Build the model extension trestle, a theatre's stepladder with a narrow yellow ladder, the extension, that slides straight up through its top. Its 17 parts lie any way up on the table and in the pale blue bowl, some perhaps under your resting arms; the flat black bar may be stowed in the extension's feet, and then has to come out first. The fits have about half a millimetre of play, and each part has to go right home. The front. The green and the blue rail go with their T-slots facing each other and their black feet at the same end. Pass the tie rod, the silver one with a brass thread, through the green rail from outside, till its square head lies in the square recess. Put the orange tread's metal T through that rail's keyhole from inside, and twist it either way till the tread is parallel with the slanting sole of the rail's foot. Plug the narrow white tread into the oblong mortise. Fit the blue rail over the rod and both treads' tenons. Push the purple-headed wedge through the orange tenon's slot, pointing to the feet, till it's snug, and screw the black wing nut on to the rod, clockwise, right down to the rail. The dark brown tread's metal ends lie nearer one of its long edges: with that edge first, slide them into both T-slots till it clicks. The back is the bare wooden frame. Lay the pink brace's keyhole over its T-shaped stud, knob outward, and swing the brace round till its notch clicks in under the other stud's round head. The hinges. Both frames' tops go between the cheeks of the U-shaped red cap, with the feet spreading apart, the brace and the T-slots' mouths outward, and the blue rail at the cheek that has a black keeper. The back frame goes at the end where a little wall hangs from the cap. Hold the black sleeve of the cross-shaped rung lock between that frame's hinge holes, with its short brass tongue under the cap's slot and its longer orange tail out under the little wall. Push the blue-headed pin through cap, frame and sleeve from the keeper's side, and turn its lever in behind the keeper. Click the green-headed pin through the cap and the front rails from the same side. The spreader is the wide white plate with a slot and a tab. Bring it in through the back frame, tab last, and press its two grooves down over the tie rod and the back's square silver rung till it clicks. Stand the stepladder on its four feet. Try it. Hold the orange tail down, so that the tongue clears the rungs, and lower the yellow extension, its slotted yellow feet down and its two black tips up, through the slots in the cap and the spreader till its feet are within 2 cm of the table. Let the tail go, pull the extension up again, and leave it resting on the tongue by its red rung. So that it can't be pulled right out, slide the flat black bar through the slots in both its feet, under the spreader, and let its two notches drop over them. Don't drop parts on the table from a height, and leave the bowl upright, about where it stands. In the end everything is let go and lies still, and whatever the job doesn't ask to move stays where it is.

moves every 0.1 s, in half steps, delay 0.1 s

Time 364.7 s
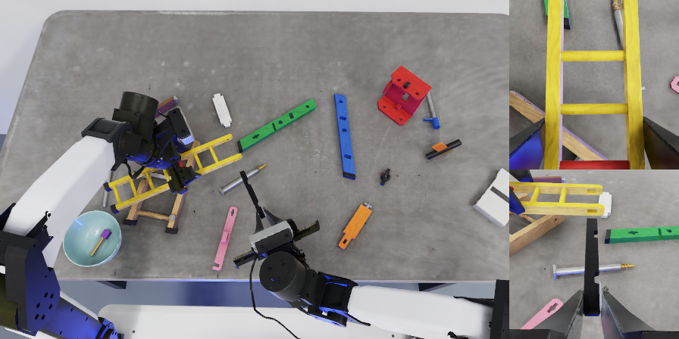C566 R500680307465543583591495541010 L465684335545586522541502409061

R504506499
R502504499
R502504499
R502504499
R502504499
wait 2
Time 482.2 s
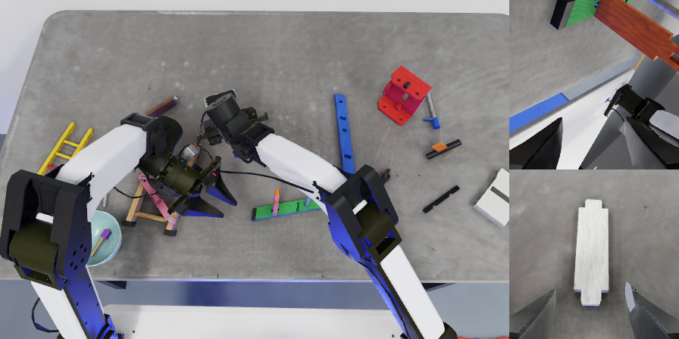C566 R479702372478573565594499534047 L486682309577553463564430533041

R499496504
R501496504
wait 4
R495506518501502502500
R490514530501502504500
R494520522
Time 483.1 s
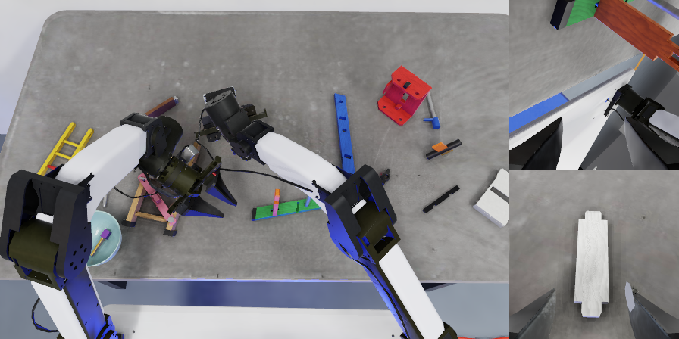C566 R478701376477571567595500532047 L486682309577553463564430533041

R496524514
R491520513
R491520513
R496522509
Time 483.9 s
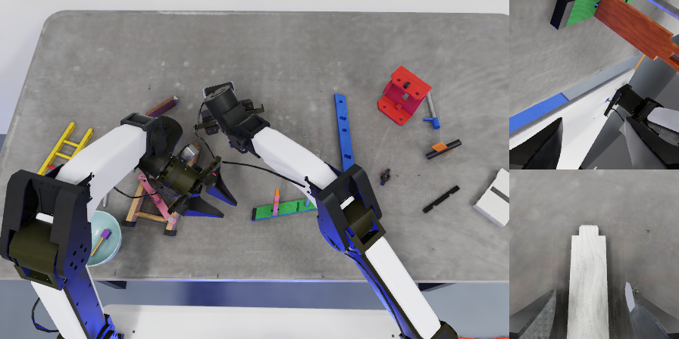C566 R477705381477570567595501531047 L486682309577553463564430533041

R497516503
R500512500
R499508498
R497508497500500500460
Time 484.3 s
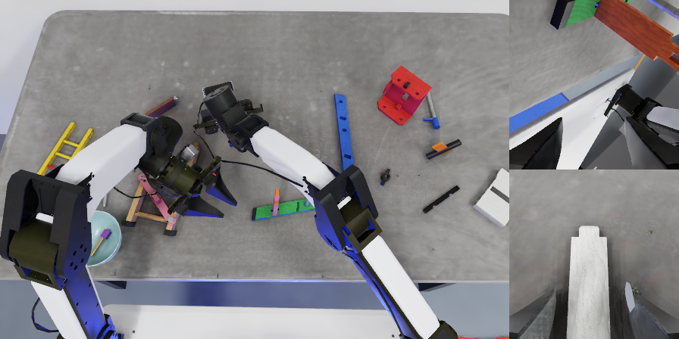C566 R477707382478571567595501531047 L486682309577553463564430533041

R497508497500498500460
R499508496499498498467
R499506496498498499474
R499506496498498499474
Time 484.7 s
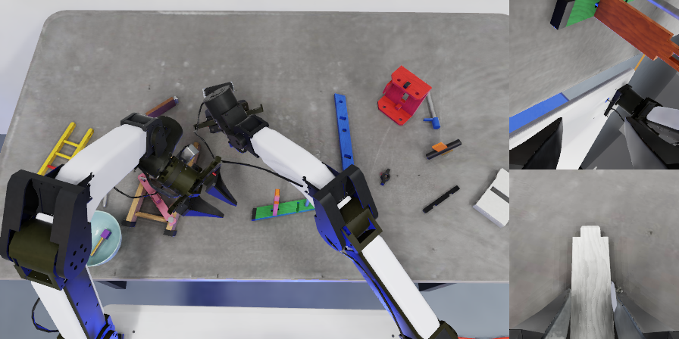C566 R477707382477570567595501531027 L486682309577553463564430533041

R499508496498498499474
R497506497
R497506497
R497506497
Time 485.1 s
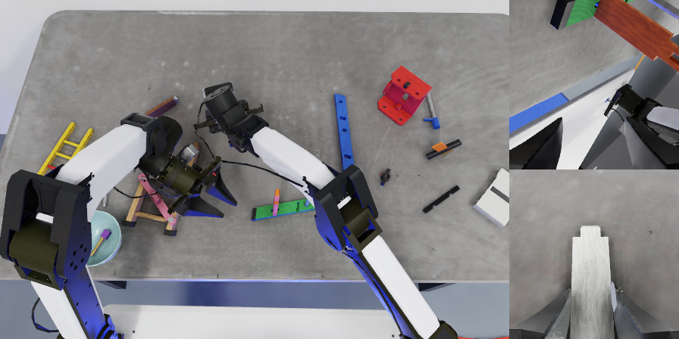C566 R477707382478570567595501531027 L486682309577553463564430533041

R497508497
R497508497
R499506496
R499506496
R497506497
R499506496
R499506496
R499506496
R499506496
R499506496
R499506496
R499506496
R499506496
R499506496
R499506496
R499506496
R499506496
R499504496
R499504496
R499504496
R499504498
R499504496
R499482496
R501462496498500501490
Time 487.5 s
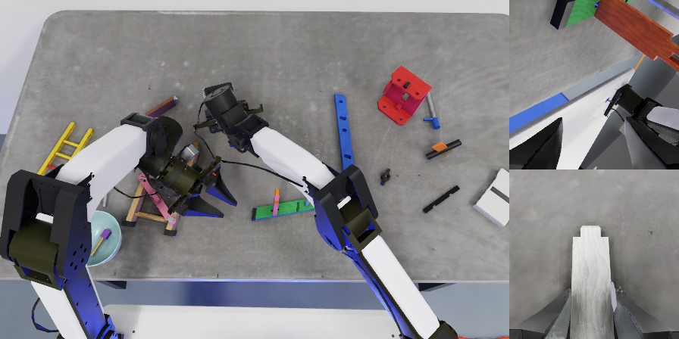C566 R477707381478571566595500532027 L486682309577553463564430533041

R520448484485510514490
R535436478476522527490
R551444475471530537490
R561464473467534538490
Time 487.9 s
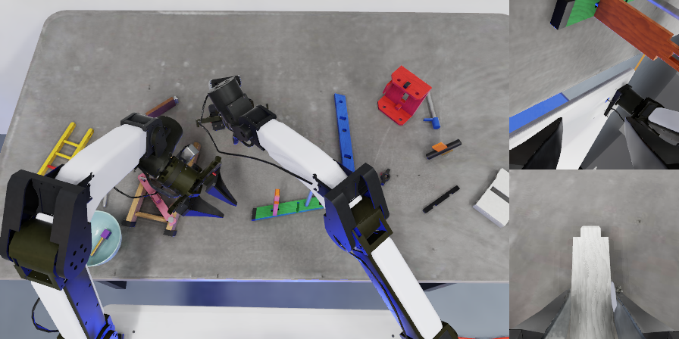C566 R482698377474577559596516522027 L486682309577553463564430533041

R563480464464536535490 L519502486511508518500
R560480461464536535490 L540502472520514536500
R557478459466538534490 L558500476531510545500
R560478461465538532490 L559502488538500546500
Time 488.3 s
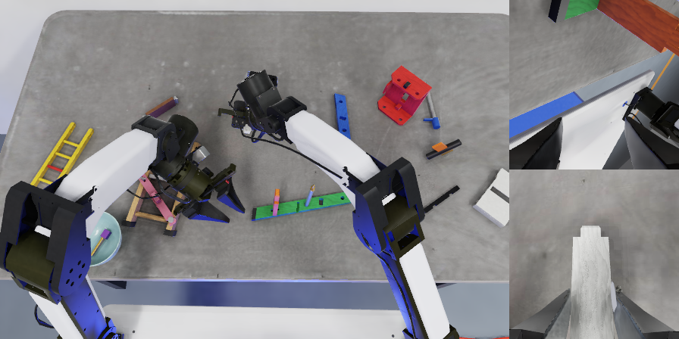C566 R495696368468584543592539491027 L493682303560572466579442518041

R561480458465538531490 L567502508545486535500
R560480454465538531490 L576502520549478526500
R557482453464540529490 L589508529551470513500
R555482452464540529490 L596512533551464503500
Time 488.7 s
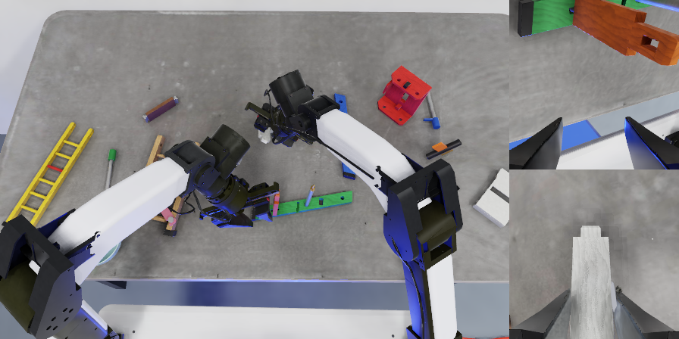C566 R506694358462587531578548460027 L508684303550586496586450509041

R555482450464540527490 L601510536549458489500
R554480448464540527490 L605508535546456477500
R550480447463540525490 L599508527538456466500
R550482447463540525490 L592508518533456462500
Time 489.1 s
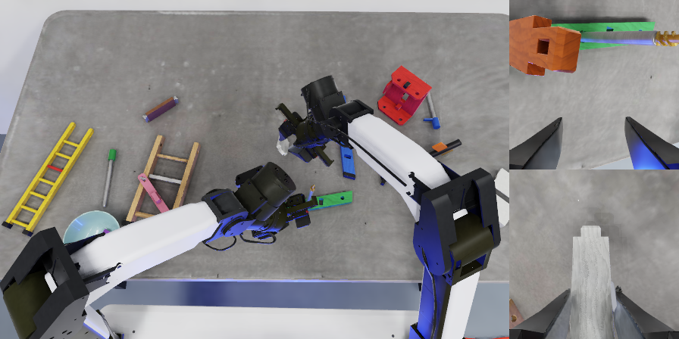C566 R516691348455587519557545431027 L526688305557577529577438514041

R548482447463540523490 L574502506528458457500
R545482446463542523490 L562496499525460454500
R541482447463540523490 L538488502514474467500
R539482448461540523490 L518484512507486481500
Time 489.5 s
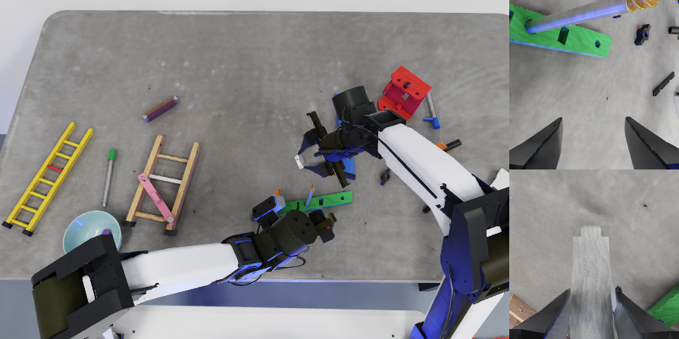C566 R524689339447584511535534413027 L536690303564561547561423518041

R537482448461540523490 L504488513504492491500
R537482448461540523490 L501494510503496495500
R534484451461540523490 L500498506
R532486452460540521490 L502498506
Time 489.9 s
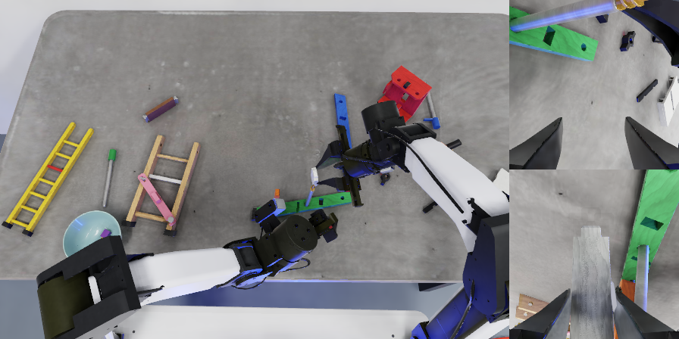C566 R532688328436577504505510401027 L536688304565558549558421518041

R524500460466534520490 L502498506
R521512469469530517490 L502496506
R513508486482518511490 L502496506
R504498499495508505490 L502498506
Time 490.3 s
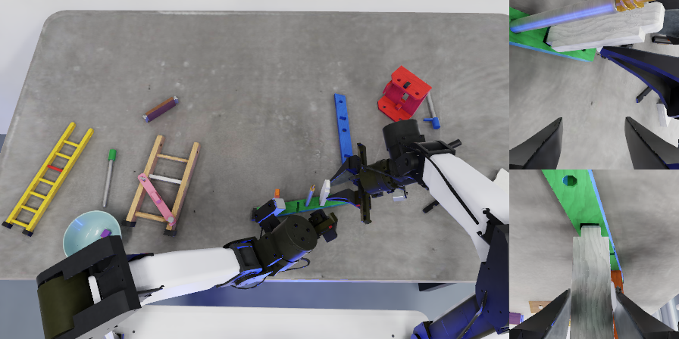C566 R536690323430572502490493401027 L536688304565558549558421518041

R501494504 L502498506
R501494502 L502498506
R501494502 L502496506
R501494502 L502498506
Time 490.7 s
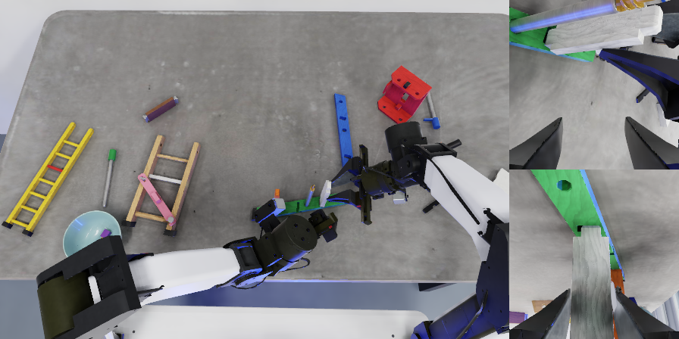C566 R536690323430571502490494401027 L536688304565558549558420518041

R502494501 L501498504
R502494501 L501498504
R501494502 L501498504
R501494502 L499498504
R502494501 L501498504
R502494501 L501498504
R501494502 L501498504
R501494502 L501498504
R502494501 L501498504
R501494502
R501494502
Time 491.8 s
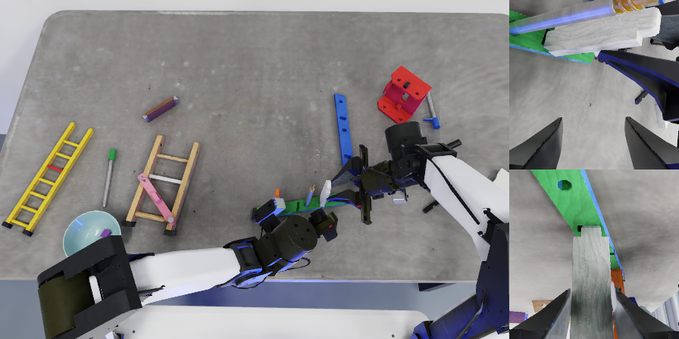C566 R536690323430571502490494401027 L536688305565558550557420518041

R502494501
R502494501
R501494502
R501494502
R502494501
R502494501
R501494502
R501494502
R502494501
R502494501
R502494501
R501494502
R501494502
R500494500
R500494500
R501494502
R500496500
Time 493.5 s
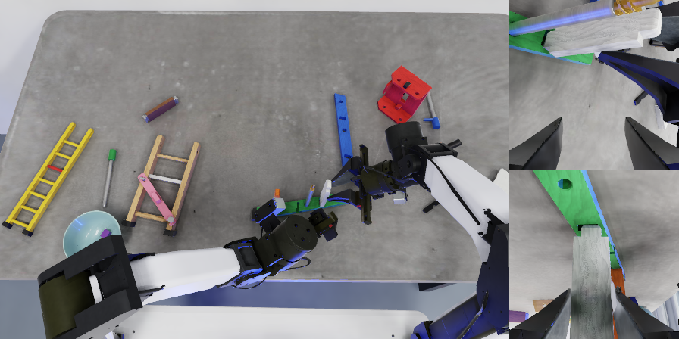C566 R536689323430571503489494401027 L536688305565558550557420518041

R500496500
R500496500
R501496502
R501496502
R500496500
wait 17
R501500502
R501500504499500498490
hold
hold
R500508500
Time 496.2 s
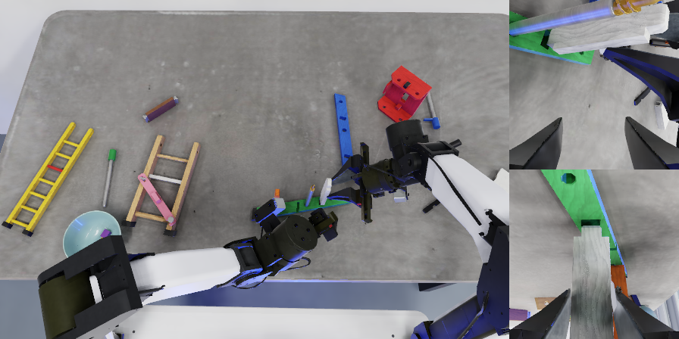C566 R536689324430571503489494401027 L536688305565558550557420518041

R500512500
R500512500501500498490
R500512500504500499490
R499512498508500498490
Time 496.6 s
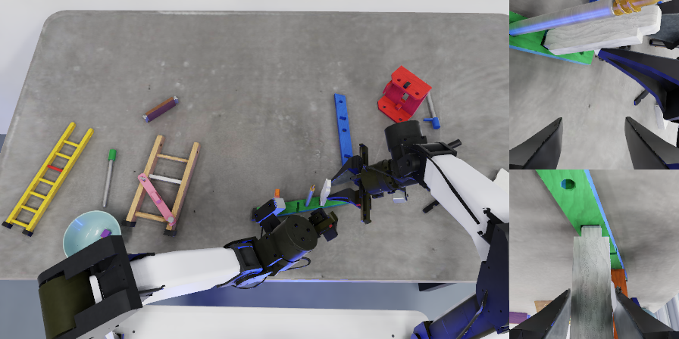C566 R536690323430572504489495401027 L536688305565558550557420518041

R501510498510500497490
R503512497507500496490
R503516497
R505518496499502496490
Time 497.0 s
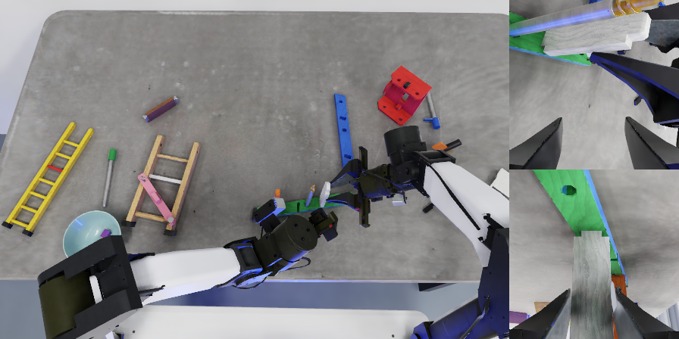C566 R536692323431572506489498401027 L536688305565558550557420518041

R505516496
R507516496496502495490
R509520493496502493490
R512524490495502489490
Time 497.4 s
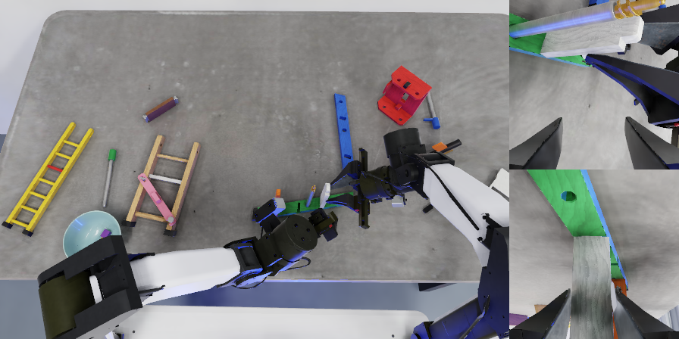C566 R536692323431572506489498401028 L536688305565558550557420518041

R500500500500500500490
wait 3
R501504498499500498519
R501502498499500498519
R501502498500500500516
R500502500
hold
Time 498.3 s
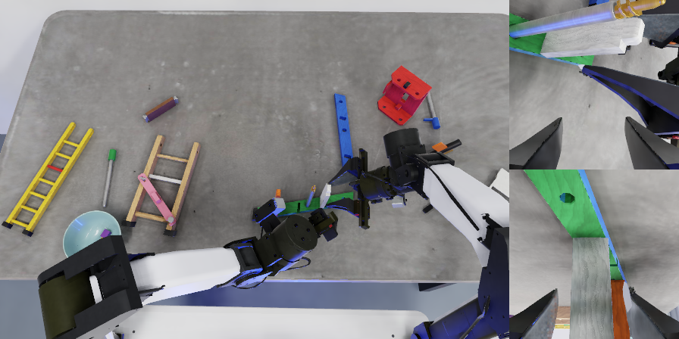C566 R536693323431572506489498401044 L536688305565558550557420518041

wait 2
R518476499
R536454496
R545448506508488492500
R542458515516474483500
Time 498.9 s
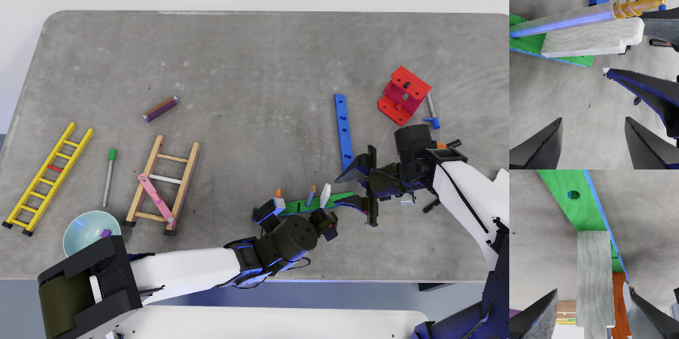C566 R541686324432573507489500401044 L536688305565558550557420518041

R533482528524460475500
R526498534527454472500
R519508538527450472500
R516508541527448472500
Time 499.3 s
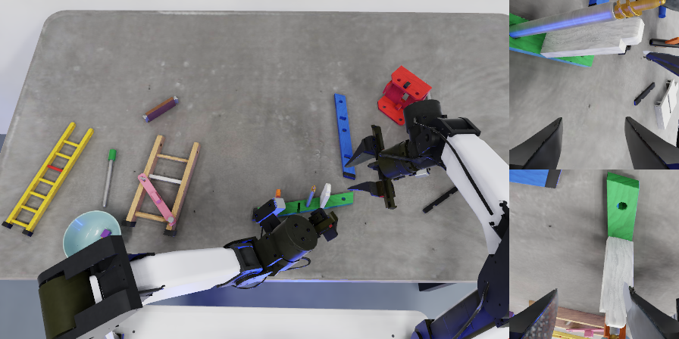C566 R546684332444583503520517403044 L536688305565558550557420518041

R514510542525448470500
R514510542525446470500
R514510542523444471500
R514510542521444471500
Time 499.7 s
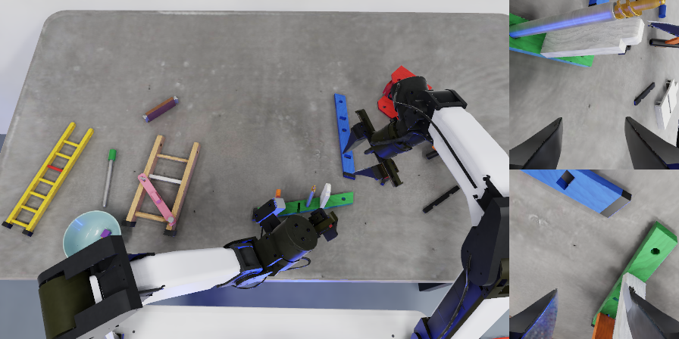C566 R547685340458591501553525419044 L536688305565558550557420518041

R512510542519444472500
R511510540517442472500
R513512540515442473500
R513512538513442473500
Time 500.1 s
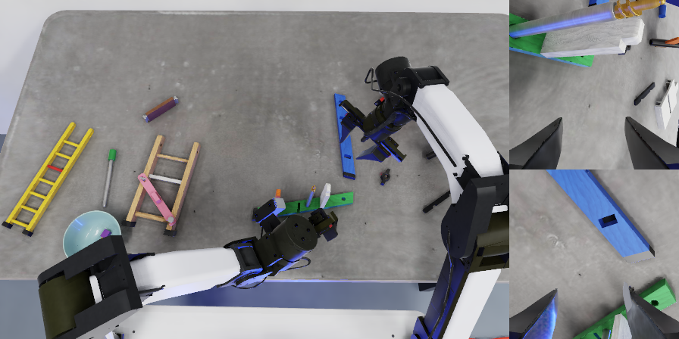C566 R548687348472596499577523441044 L536688305565558550557420518041

R513514538511440472500
R512514536509440473500
R513518534507440473500
R515520531505440474500
